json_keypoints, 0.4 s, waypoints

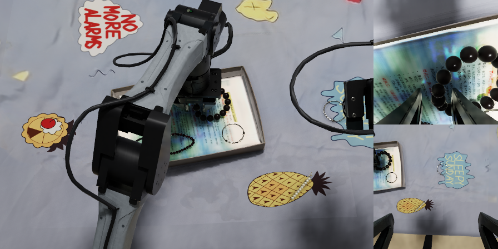R 276 -238 553, 45 2 -89, 4 -100 0, 98. L 420 28 287, -9 2 -100, -7 -100 -1, 35. Camera 0 18 1122, 41 3 -91, -3 -100 -5
{"right": {"points": [221.9, -239.9, 660.5, 273.8, -178.5, 553.6, 278.2, -296.6, 553.3]}, "left": {"points": [430.9, 25.9, 406.6, 418.3, 0.7, 286.8, 422.0, 55.7, 287.5]}}

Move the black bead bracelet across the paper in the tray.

{"left": {"points": [429.2, 26.9, 409.6, 423.3, 0.0, 289.7, 427.1, 54.0, 289.6]}}
